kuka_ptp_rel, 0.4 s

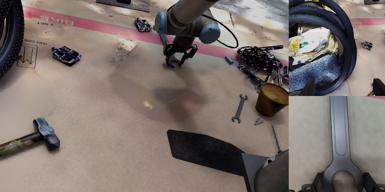R joints -75 -169 -63 -31 90 6, 805 -306 25, 15 3 -99, 16 -99 -1, 66. L joints -46 -53 -110 -86 72 41, 368 441 749, 48 -1 -88, -1 -100 0, 87. Camera -237 -61 708, 75 -11 -66, 3 -98 20

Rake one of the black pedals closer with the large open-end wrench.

R: PTP_REL {A1 0.10, A2 -2.42, A3 6.25, A4 -3.73, A5 0.07, A6 -0.26}
R: GRIP(25.6)
